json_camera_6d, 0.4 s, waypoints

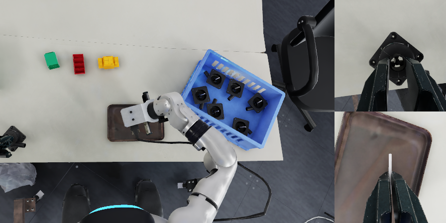R -104 20 829, -66 21 72, -28 -96 3, 2. L -425 72 722, 5 -25 97, 100 0 -6, 17. Camera 860, 18 -21 -96
{"right": {"position": [-0.104, 0.020, 0.829], "rotation": [-0.700, 0.187, -0.689, -0.283, -0.959, 0.028], "gripper": 0.002}, "left": {"position": [-0.425, 0.072, 0.722], "rotation": [-0.014, -0.968, -0.252, 0.998, 0.000, -0.056], "gripper": 0.017}}

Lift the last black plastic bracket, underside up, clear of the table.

{"right": {"position": [-0.109, 0.005, 0.770], "rotation": [-0.657, 0.567, -0.497, -0.249, -0.785, -0.567], "gripper": 0.000}, "left": {"position": [-0.350, 0.041, 0.702], "rotation": [-0.189, -0.924, -0.331, 0.817, 0.039, -0.575], "gripper": 0.000}}
